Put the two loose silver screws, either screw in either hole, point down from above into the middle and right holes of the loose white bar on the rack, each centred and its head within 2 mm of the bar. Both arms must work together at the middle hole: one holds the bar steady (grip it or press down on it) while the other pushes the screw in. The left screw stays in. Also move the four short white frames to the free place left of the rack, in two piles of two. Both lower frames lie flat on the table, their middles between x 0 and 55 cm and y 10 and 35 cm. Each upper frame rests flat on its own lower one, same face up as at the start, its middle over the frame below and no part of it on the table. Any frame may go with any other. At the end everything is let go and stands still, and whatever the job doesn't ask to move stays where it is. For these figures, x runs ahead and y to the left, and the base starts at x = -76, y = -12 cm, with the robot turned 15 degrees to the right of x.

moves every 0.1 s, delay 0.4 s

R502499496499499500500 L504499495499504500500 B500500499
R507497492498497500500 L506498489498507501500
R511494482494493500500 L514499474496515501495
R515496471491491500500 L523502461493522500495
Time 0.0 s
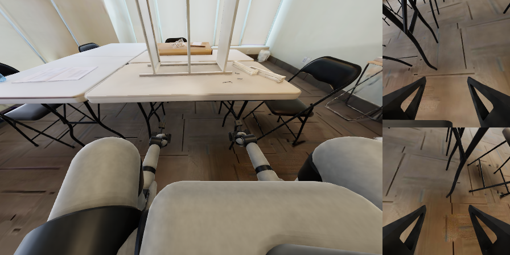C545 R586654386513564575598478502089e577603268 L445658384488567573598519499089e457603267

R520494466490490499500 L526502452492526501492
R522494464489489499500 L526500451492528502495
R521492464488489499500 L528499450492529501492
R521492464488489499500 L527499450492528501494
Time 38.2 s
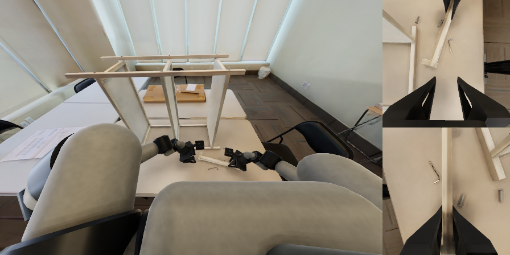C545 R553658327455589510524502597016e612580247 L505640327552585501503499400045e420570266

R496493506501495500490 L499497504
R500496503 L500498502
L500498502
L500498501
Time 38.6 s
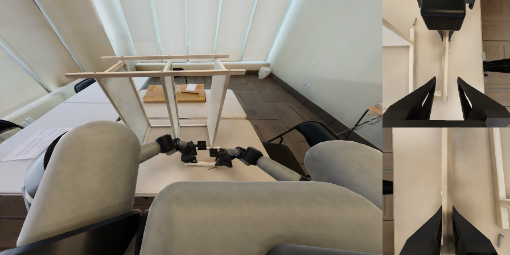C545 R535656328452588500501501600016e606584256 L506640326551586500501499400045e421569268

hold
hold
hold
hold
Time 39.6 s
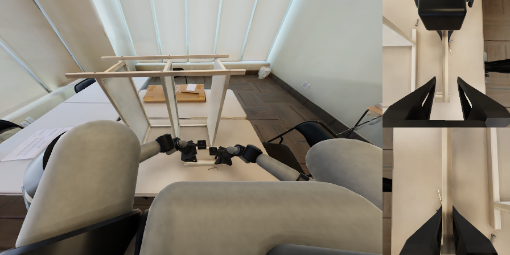C545 R535655329453588499498500600016e606584258 L506640327551586501502500400045e421569268

L506526500
L506523500
L506521500500500500500
L505515500
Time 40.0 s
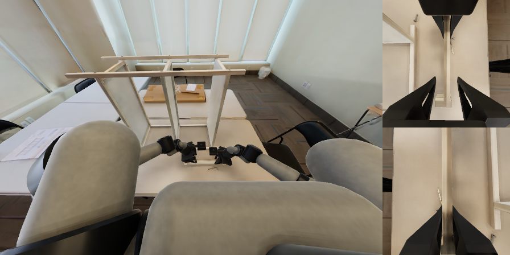C545 R535655329453588499498500600016e606584258 L506645328550586501502500400045e423572269

L504509500
L503504499500500499460
L502502499500500500460
L501501499500500500470
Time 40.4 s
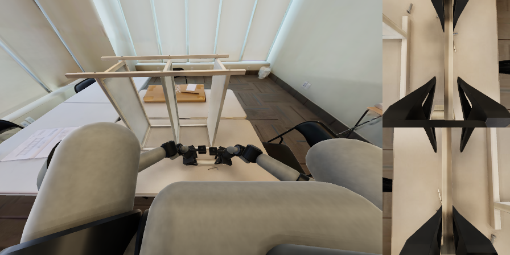C545 R535655329453588499498500600016e606584258 L507654329550586501502500400045e426576269

L500500501500500500485
L500500501500500500486
L500500500500500500486
hold
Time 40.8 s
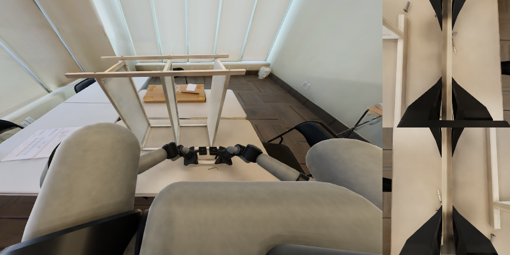C545 R535655329453588499498500600016e606584258 L508656329551586500502499400016e427578269

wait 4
R500499500500500500532
R500499500500500500532
R500499500500500500526
R500499500500500500506 L500497502
L500496502
L501496501
L501497501
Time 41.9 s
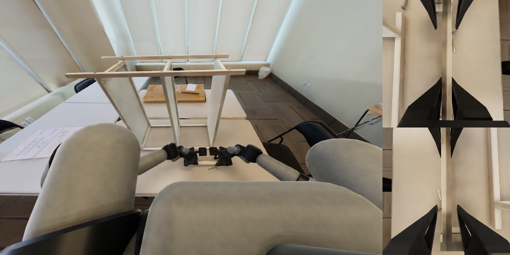C545 R535656329453588499498500600043e606584258 L508657328551586500502499400016e428578269

R500493500 L500498501
R500487500
R498474501501498498500 L492499499500498500490
R500466501502497495500 L485499497500497500490
R492476505507489488500 L465500493500492500490
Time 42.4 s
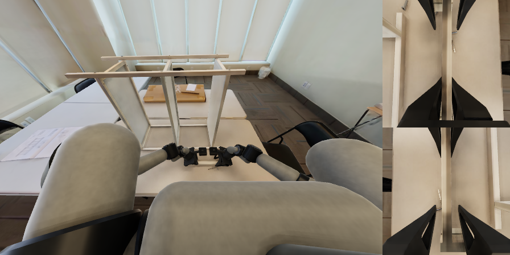C545 R535655329453588499498500600046e606584258 L508657328551586500502499400016e427578269

R485495505511483481500e493487531 L450503489500488500490
R483504506512481481495e488490532 L438505485499486501490
R488502511514480482495 L435505483499484501490
R495504515515480483494 L434503482499483501490
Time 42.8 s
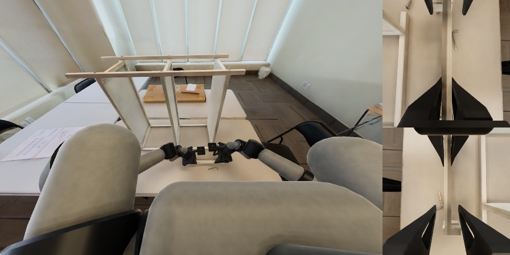C545 R532645330456590500493496600046e607581261 L504656329551586503506500400016e425576267

R495507509513478484500 L434503482499482502490
R499511504512477485500 L433502482498481502490
R502511506513477486500 L434501482499480501490
R507510509513476488495 L432501482499478501490
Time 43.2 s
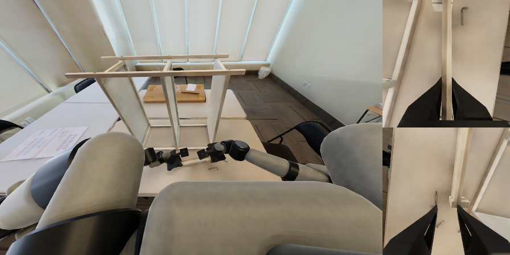C545 R526647331480598508463485591040e604577271 L481656324550585514526500404016e415565257

R508510508512475490495 L430503480498477502490
R513509508511474490500 L433502477498477502490
R517509507511474490500 L435501475498476502490
R523507507510474491500 L434499476499475502490
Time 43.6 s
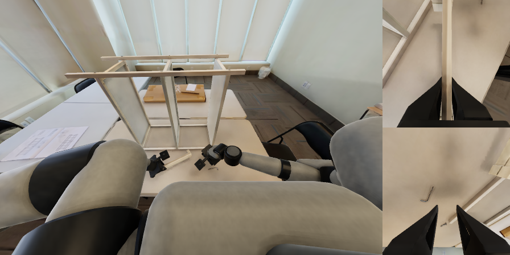C545 R525651331494598520431482570037e601574276 L456656319545585527552500415016e408549253

R525506507508473492500 L433497477499475501490
R528504508507473492500 L433497477499475501490
R530501508506472493500 L433496478499474502490
R531499506504472494500 L434495488498473502490
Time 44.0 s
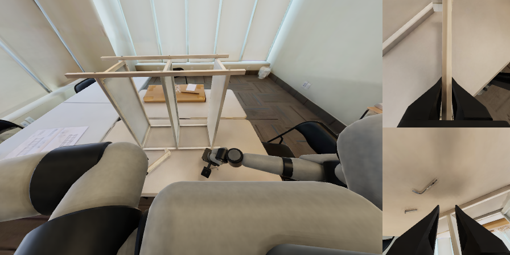C545 R527655333495594533408483535033e603569279 L431656311534585540578499437016e408537253

R534498506504472493500 L434494498499472501490
R536495506502471494500 L439493516500472500490
R537494504500471494500 L444493531500473500490
R539489505499472493500 L459503538501478499490
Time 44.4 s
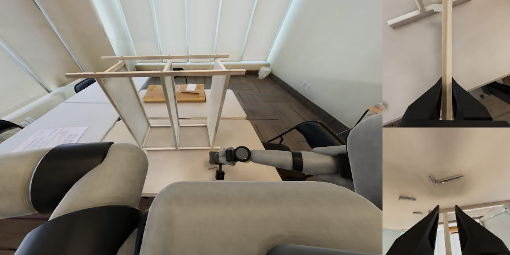C545 R535657335488592538401490493033e606560280 L405655303516586549595499470016e408533253

R538486503497472493500 L468513534501481499490
R537490502496474493500 L485523514500489499490
R536496503496476493500 L498526501500496499490
R521509501497487496500e489491513 L502520497
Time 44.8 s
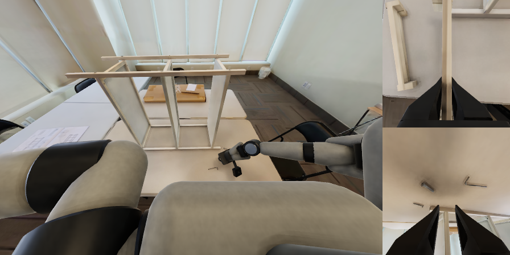C545 R547655336479592532413497452033e608551281 L380654310496587550600500508016e408536253

R505518501499496499500e487500514 L499512496
R495514502 L498507498
R496508503 L496506498
R501504502 L497505498
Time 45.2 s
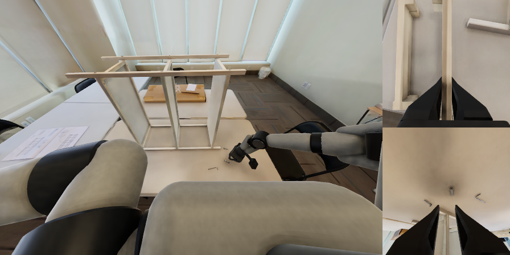C545 R562653337479596520434501425033e607545283 L374661317491586551598498521016e408547253

R502502501e492491508 L498505497
Re490488510 L499505497
R501496505 L498503497
R500495509 L498501497
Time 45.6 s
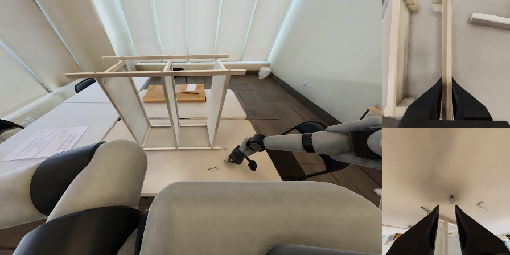C545 R562659336479596518436500423033e604545287 L374664317490585551598499522016e409551253

R501497505 L497500497
R503500500 L497500497
R503500498 L498500498
R502499500
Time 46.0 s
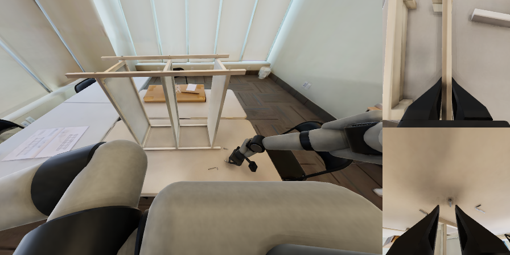C545 R562659336479596517436500423033e602543289 L374666317490586551598499522016e409553253

R501499501
R501499501
R500499500
hold
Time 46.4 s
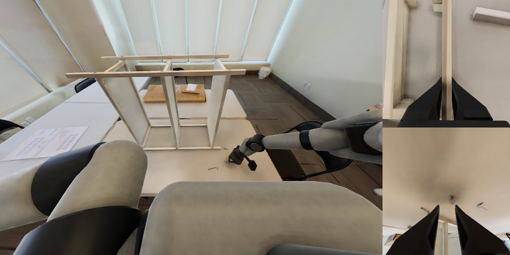C545 R562659336479596518436500423033e602543289 L373666316489586550598499522016e409553253

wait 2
R496496495500496500500
R492494490499492499500
R491497491499494500500
R492502495e490494508
R495503495e491494508
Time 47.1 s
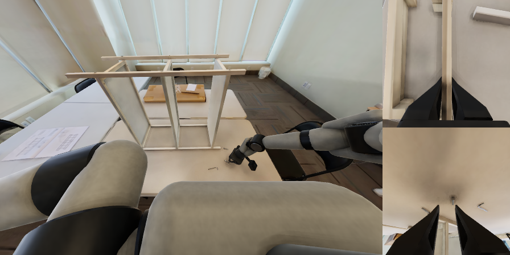C545 R562659336479596518436501423033e602543289 L373666316490586550598499522016e409553253

R497499500
R498496506
R498497504
R498498502
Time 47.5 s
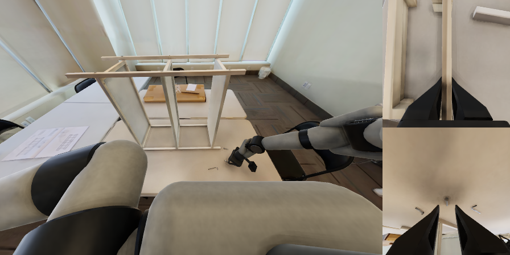C545 R560660332479596516441500419033e600541290 L373666316490586550598499522016e409553253

R498498501
hold
hold
hold
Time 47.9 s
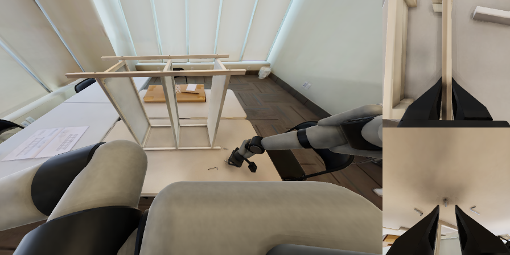C545 R560660333479596516442500419033e599541291 L373666316490586550598499522016e409553253

R499502501
R499505501500499500500
R500506501
R499507499e491499507
R499507499e489498508
R498504499
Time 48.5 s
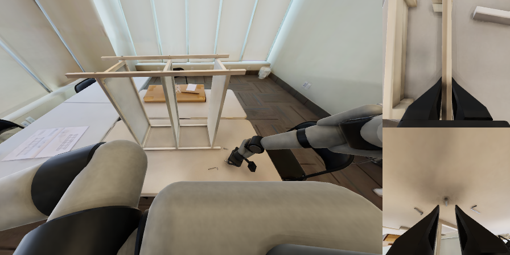C545 R560660334479596516441501419033e599541291 L373666316490586550598499522016e409553253

R499503501
R501504501
R501504500
R499505497e492499505
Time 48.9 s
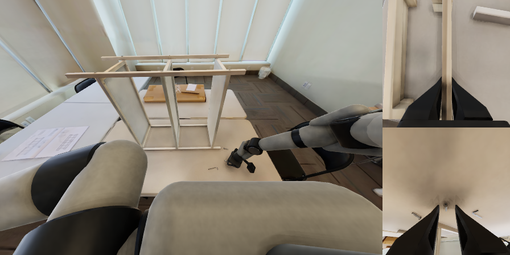C545 R559663333479596516442500419033e596542293 L373666316490586550598499522016e409553253

R499505498e491499506
R499504499
R500500500
hold
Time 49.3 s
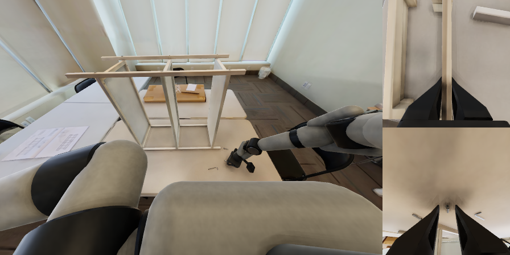C545 R560665334478596517442501419033e595543294 L373666316490586550598499522016e409553253

hold
R500498499
R500497499
R501498499
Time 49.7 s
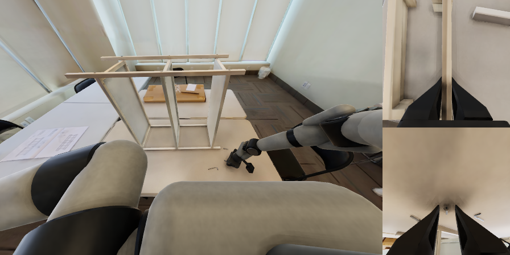C545 R559666334478596516442500418032e593543295 L373666316490586550598499522016e409553253

R501498499
R501499498499500500468 L499500499
R501499498499500500468 L499501500
R501499498500500500483
R501499499500500500493
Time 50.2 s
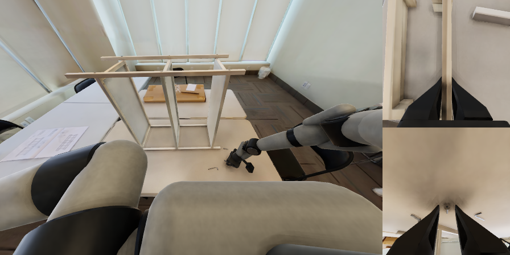C545 R559665334478596516442501418032e593543295 L373666316490586550598499522016e409553253

R500499499500500500493 L501499500500500500531
R500499499500500500493 L501498499499500500531
R500496499 L501499499499500500526
R500493499 L502499499500500500507
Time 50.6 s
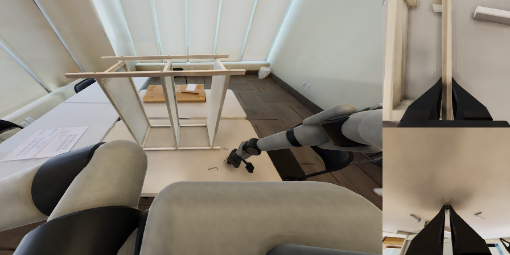C545 R559665334478596516442501419008e593543295 L373667316489586550598499522016e409554253

R502487501 L501496499
R504482501e500482500 L501491499
R504485501e499484500 L499481500
R501489504 L499473499
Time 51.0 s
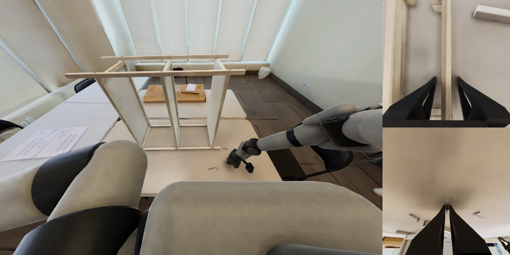C545 R558665334478596516442500418008e593542295 L373667316490586550598499522045e409553253

R498493503 L496467502
R499497502 L493466502
R501498502 L495475501
R501499501 L497484500
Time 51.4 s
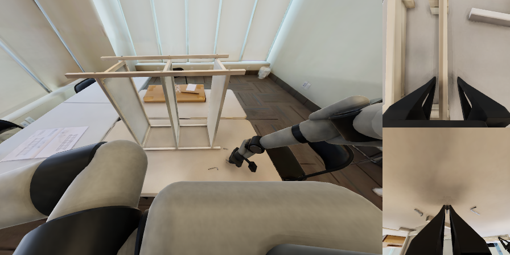C545 R560660333479596515442500418008e593537295 L375663316492587549598498521045e408549253

L497492500
R501499501 L499497499
R501499501 L499498499
L499498499
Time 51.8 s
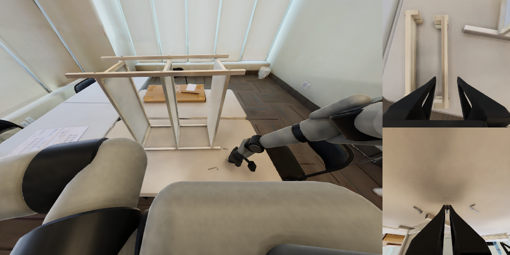C545 R559659333478596516443500418008e593536295 L374653317491586550598499520045e408539254

L499498499
L499498499
L499498500
hold
hold
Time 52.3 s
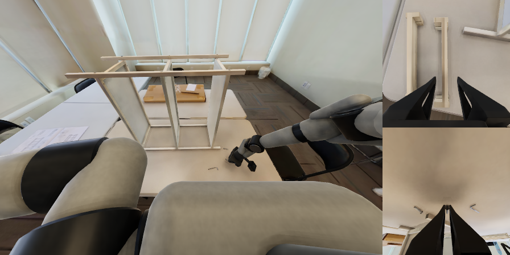C545 R559659333478596516442501418008e593536295 L374652317491586550598499520045e408538254

hold
hold
R499495504499504502493 L497493505500501500492
R498491507499507504493 L495488511500502499492
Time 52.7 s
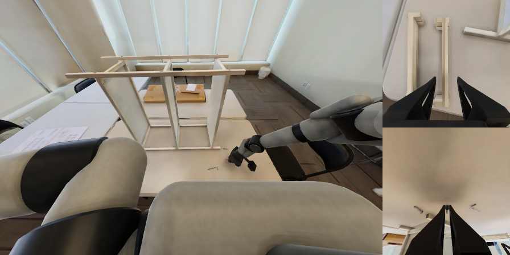C545 R559659333478596516442501418008e593536295 L374652317490586550598499521045e408537254

R496482514497515507493 L488473525502505499486
R495475517496521510493 L483460537503507499491
R493468523496524513493 L479448544504509499486
R495466524495526514493 L479444543504509499491
R496465524494527515493 L481444539504508499487
R496465525495526515493 L484444538505508499492
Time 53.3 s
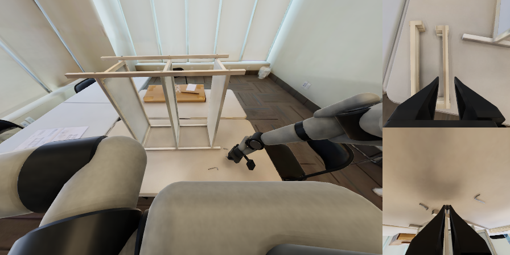C545 R558654338474595518429494430008e595535294 L371646322493586551598497518030e408536254

R498464527495526515493 L487443535505508498486
R500464527494526515493 L489442531505507498491
R500463528494525516493 L490439528506507498500
R501463528494525516493e510496492 L491437527507507498500
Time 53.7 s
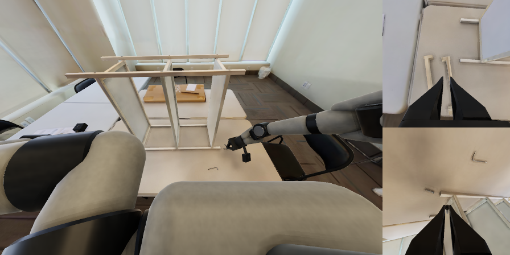C545 R555640349463590524411473463008e599531291 L362623339499582557600496506012e408531256

R503462528494525516493e510497492 L493436523507506499500
R504463526493525517493 L496436520507506499500
R504465525492524518493 L498435518508506499500
R504464527492523518493 L499433517509505499500
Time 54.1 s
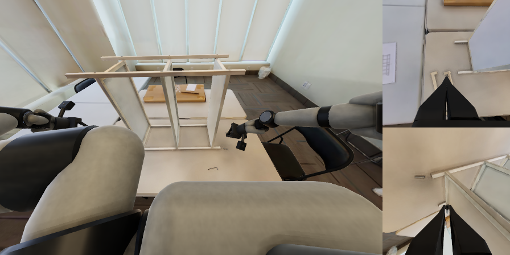C545 R553625362453582533413450501008e602528289 L357598352507577563600495495000e408530258

R505460531493523519493 L503432515509505499500
R509459532493523519493 L506431515510506498500
R510458533492523519493 L512431518510506499500
R509457533492523519493 L517433521510506499500
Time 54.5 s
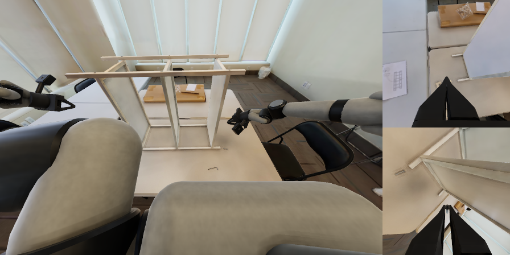C545 R553609374447573543436432536008e605527286 L354571360512570570599497486000e409528261

R506455533492522520493 L530438527510508498500
R504454532492521520493 L536444530509508498500
R500452529491520521493 L548459536506509497500
R496450527491520522493 L555472539504510497500
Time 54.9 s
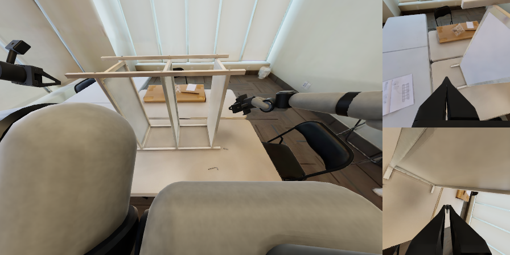C545 R555592387443563553473425560008e605525286 L356545366517561578598500479000e411525266

R488445521492519522493 L561486540502511497500
R481442514492517522493e498490501 L562493539501511497500
R477437509493516523493e499489501 L561496538501510497500
R480436506493517524493 L563496537502510497500
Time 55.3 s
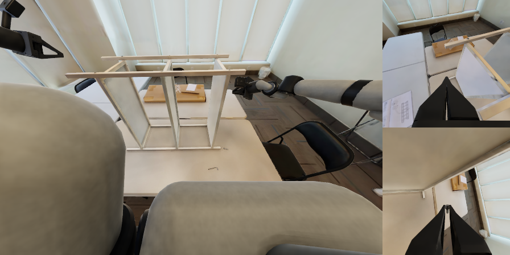C545 R558572400445554564518433572008e605522286 L370523379525551582595503469000e416520275

R478441503491518524493 L563500535501509497500
R473439503492517524493 L562503534501509498500
R466442505493514522493 L563504533501508498500
R464450508493512520493 L564506532502508498500
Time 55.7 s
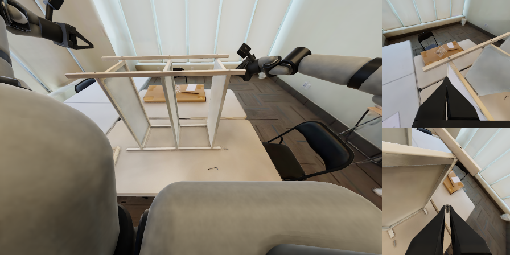C545 R553547406447544572557456569008e604518287 L395519395539547579589502455000e423520284

R473471508495509514493e482502520 L561509529502508498500
R482485506496505508493e487504514 L555512526501507498500
R492500504497503504493 L537510518500504499500
R500503503 L525505512
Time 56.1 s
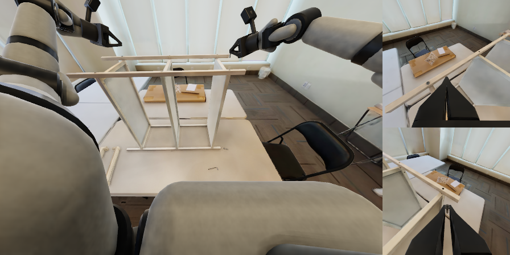C545 R543524407451536579582489556008e599513290 L419520409550544575583500444000e431521294

R500503501 L509500505
R500502501
R500502501 L497500500
R500502501 L497502500
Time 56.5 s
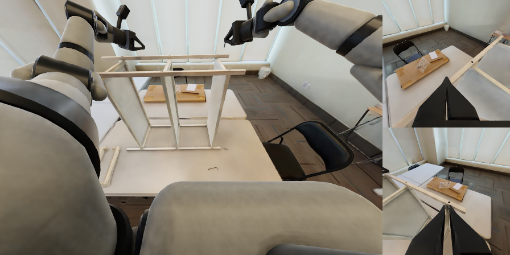C545 R537517409452534581586500551008e595513294 L439525418558542570578499437000e440522300

L498501500
hold
hold
hold
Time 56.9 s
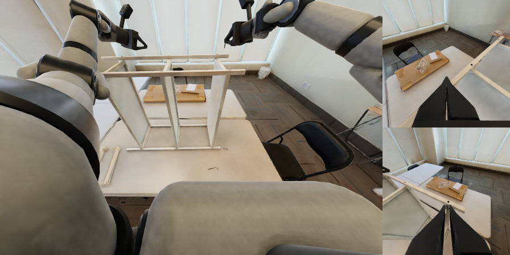C545 R537517409452534581586500550009e595513295 L441524419557542571578500437000e441522301

hold
hold
hold
hold
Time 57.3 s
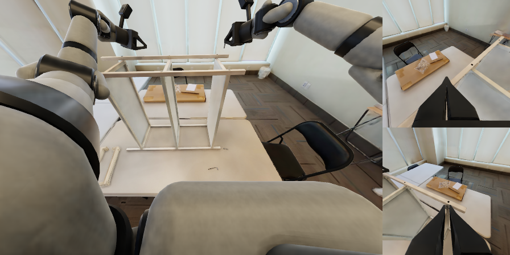C545 R537517409453534581586501550009e594514295 L440524419557541571578500437000e441522301

R499499503 L500501500
R498500505 L500502500500501499500
R495501512 L501506500
R493501517 L501510499
R489501519 L503513499
R487499520 L499515499
R489501516 L499516499500500500500
R490503512 L502515499
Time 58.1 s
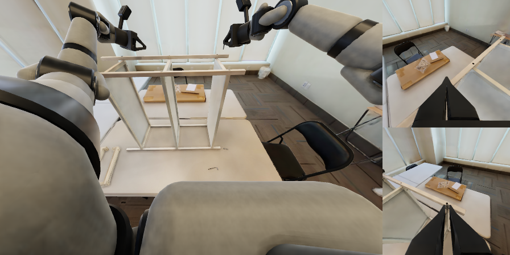C545 R536519413454535582587500549009e591514297 L440525419557541571578500437000e440523301

R494505506 L502512500
R497504501 L501508500
R499503500 L502503500
R500503499 L502502500
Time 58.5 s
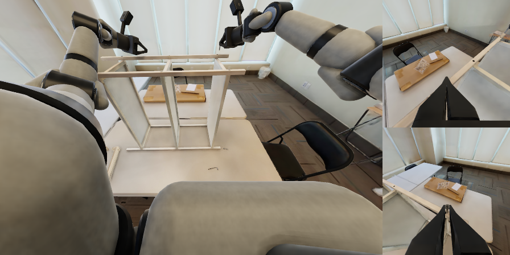C545 R533521420454535582587500549009e584515302 L440529418558539571577501437000e437528300

L502502500
R500498499 L502502500
R502498500 L502502500
R502498500
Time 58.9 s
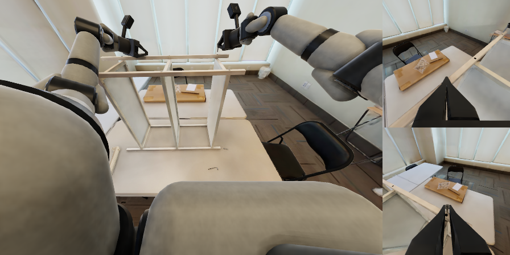C545 R531523421453534581587501550009e583516303 L440531418558540571577501437000e436530300

R502498500
R501498500
hold
hold
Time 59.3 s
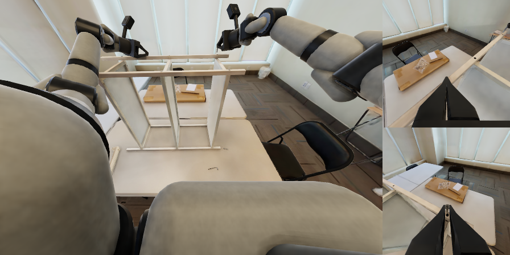C545 R531523421453534581586501550009e583517303 L440532418558540571577500437000e436530300

L500501500
hold
hold
hold
L499504500
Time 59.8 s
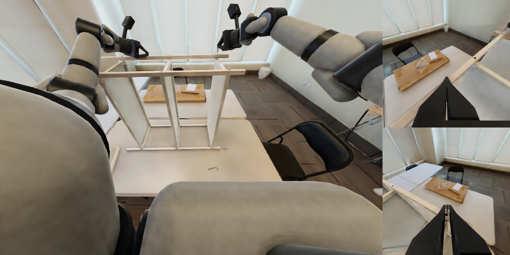C545 R532523421453534581587501550009e583517303 L441532419558540571577500437000e436530300

L499505499
L499504499
L499504500
L500504500
L500504500
